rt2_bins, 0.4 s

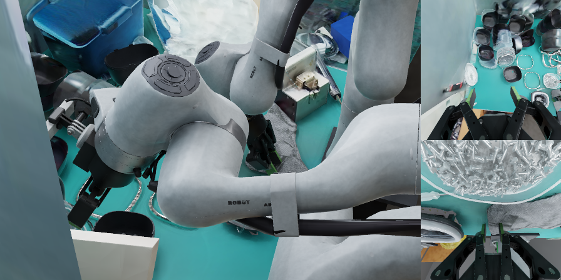R 178 -180 24, -47 -3 -88, 7 -100 0, 35. L 352 335 387, 47 -1 -88, 0 -100 1, 88. Camera -78 935 1222, 25 -67 -70, -94 -35 0

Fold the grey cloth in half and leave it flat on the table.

0 128 129 128 128 128 128 255 128 128 128 128 128 128 0
